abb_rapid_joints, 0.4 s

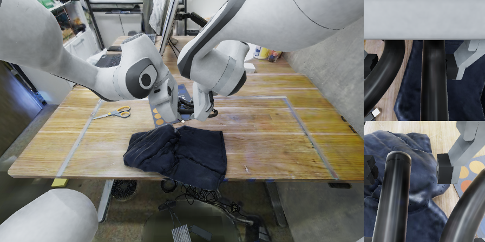R joints 14 13 8 -131 41 146 -57, 498 -9 169, -1 43 -90, 100 0 -1, 62. L joints 59 30 -75 -138 13 152 111, 484 48 181, 1 -40 -92, -100 0 -1, 48. Camera 11 24 616, 69 1 -73, 0 -100 -2
T_ROB_R: MoveAbsJ [14.0,12.8,8.3,-130.5,40.9,145.8,-56.7], vmax, fine, tool0;
T_ROB_R: g_MoveTo 61.8;
T_ROB_L: MoveAbsJ [58.8,30.2,-74.8,-137.7,13.1,151.6,111.2], vmax, fine, tool0;
T_ROB_L: g_MoveTo 48.4;

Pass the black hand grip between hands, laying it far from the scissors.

T_ROB_R: MoveAbsJ [13.2,12.2,7.8,-131.1,40.8,145.5,-57.7], vmax, fine, tool0;
T_ROB_R: g_MoveTo 20.8;
T_ROB_L: MoveAbsJ [78.7,29.4,-93.7,-137.4,11.0,141.0,112.8], vmax, fine, tool0;
T_ROB_L: g_MoveTo 49.8;
